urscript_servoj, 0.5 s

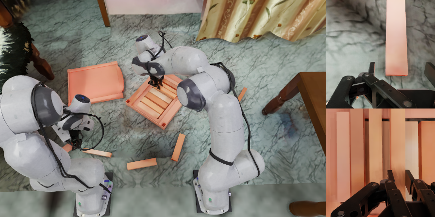R joints 18 43 12 -87 -16 109 -18, 565 -47 65, -22 -27 -94, -79 61 1, 22. L joints 3 4 14 -165 52 140 16, 215 462 29, -38 43 -82, 75 66 0, 80. Camera -129 -30 1114, 46 -3 -89, -3 -100 2
servoj([0.3077, 0.7435, 0.2064, -1.5183, -0.2840, 1.9052, -0.3081]) # right
rq_move(191) # right
servoj([0.0513, 0.0624, 0.2474, -2.8711, 0.9101, 2.4396, 0.2855]) # left
rq_move(25) # left

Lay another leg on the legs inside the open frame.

servoj([0.3137, 0.7640, 0.1997, -1.4979, -0.3026, 1.9119, -0.3189]) # right
rq_move(255) # right
servoj([0.0609, 0.0613, 0.2479, -2.8849, 0.9625, 2.4548, 0.2746]) # left
rq_move(24) # left
